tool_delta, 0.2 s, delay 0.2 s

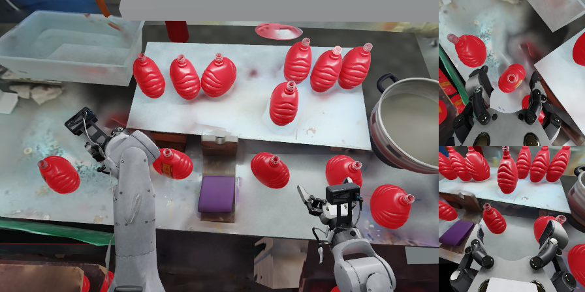R 273 720 213, -15 25 96, 99 1 16, 121. L -326 723 337, -57 67 48, 65 0 76, 80. Camera 923, 0 92 40, 100 0 0

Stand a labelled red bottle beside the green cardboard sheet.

L502502502501499500501
